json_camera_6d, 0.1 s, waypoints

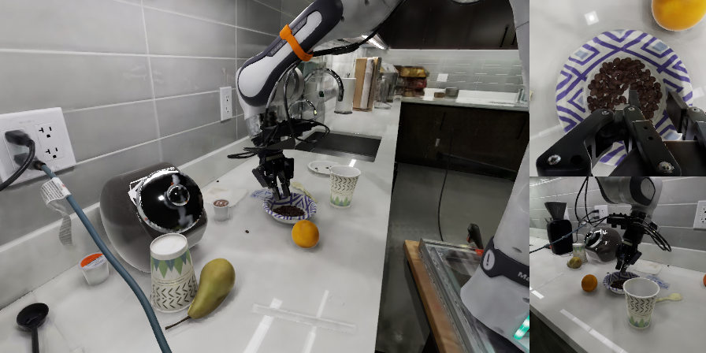R 47 49 729, 27 96 7, -75 25 -62, 33. Camera 404, 2 -92 -40
{"arm": {"position": [0.047, 0.049, 0.729], "rotation": [0.609, -0.112, -0.785, -0.747, 0.252, -0.615], "gripper": 0.033}}

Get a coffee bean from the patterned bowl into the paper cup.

{"arm": {"position": [0.051, 0.079, 0.731], "rotation": [0.612, -0.108, -0.784, -0.745, 0.255, -0.617], "gripper": 0.033}}
